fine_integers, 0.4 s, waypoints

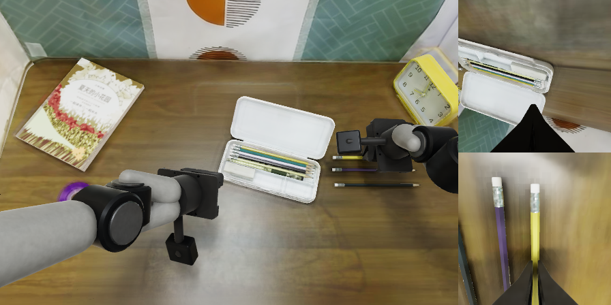R 480 -172 17, 15 10 -98, 99 1 15, 4. L 388 156 100, 43 -39 -81, 24 92 -32, 0. Camera 201 138 664, 40 -2 -92, 0 -100 3
48002,-17219,1701,21727,22059,2759,444,38803,15571,9976,2166,25894,-5121,0

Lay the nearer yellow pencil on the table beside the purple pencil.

48408,-17146,1503,21624,21992,3019,0,38912,15465,10192,2274,25807,-5083,0
